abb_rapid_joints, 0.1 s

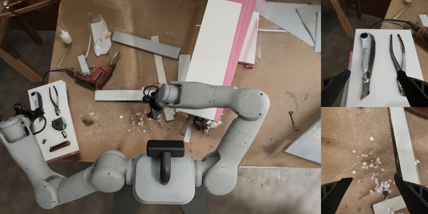R joints -144 68 144 -115 103 34 10, 321 82 222, 4 42 -91, 100 -9 0, 71. L joints -51 34 31 -83 -39 59 -31, 306 695 188, 58 21 -79, 35 -94 1, 81. Camera -20 15 1306, 31 0 -95, 3 -100 0
T_ROB_R: MoveAbsJ [-144.2,68.3,144.2,-115.4,103.2,34.5,9.8], vmax, fine, tool0;
T_ROB_R: g_MoveTo 71.4;
T_ROB_L: MoveAbsJ [-51.3,33.6,31.1,-82.6,-39.1,59.1,-30.7], vmax, fine, tool0;
T_ROB_L: g_MoveTo 80.7;

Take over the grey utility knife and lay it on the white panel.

T_ROB_R: g_MoveTo 72.0;
T_ROB_L: MoveAbsJ [-31.9,43.9,17.3,-98.9,-50.2,59.5,-24.9], vmax, fine, tool0;
T_ROB_L: g_MoveTo 82.2;
